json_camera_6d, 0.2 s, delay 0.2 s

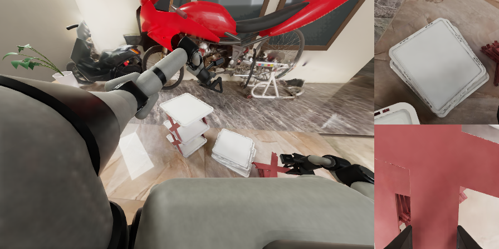R 523 238 578, -19 60 78, 21 -75 63, 29. L 149 -185 578, 70 47 54, 34 45 -83, 89. Base. Camera 751, 0 -70 -71
{"right": {"position": [0.523, 0.238, 0.578], "rotation": [-0.958, -0.286, -0.015, 0.214, -0.750, 0.626], "gripper": 0.029}, "left": {"position": [0.149, -0.185, 0.578], "rotation": [0.627, -0.763, -0.157, 0.337, 0.447, -0.829], "gripper": 0.089}, "base": [0.000, 0.000, 0.000]}

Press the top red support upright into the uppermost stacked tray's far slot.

{"right": {"position": [0.529, 0.194, 0.591], "rotation": [-0.928, -0.351, 0.121, 0.363, -0.784, 0.504], "gripper": 0.000}, "left": {"position": [0.149, -0.185, 0.579], "rotation": [0.627, -0.763, -0.157, 0.337, 0.447, -0.829], "gripper": 0.089}, "base": [0.000, 0.000, -0.001]}
